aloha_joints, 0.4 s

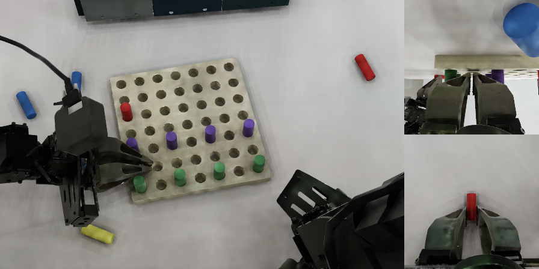R joints 54 20 58 -62 33 -25, 201 -179 17, 35 -32 -88, -66 -75 1, 12. L joints -8 35 53 72 -56 -3, 264 83 28, 16 -81 -56, 98 19 0, 2. Camera -1 5 702, 42 0 -91, 0 -100 0
[-0.136, 0.615, 0.923, 1.263, -0.978, -0.054, 0.02, 0.951, 0.347, 1.006, -1.086, 0.574, -0.432, 0.17]

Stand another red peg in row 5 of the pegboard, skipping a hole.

[-0.135, 0.629, 0.922, 1.258, -0.956, -0.053, 0.03, 0.737, 0.065, 0.928, -0.471, 0.574, -1.154, 0.00]
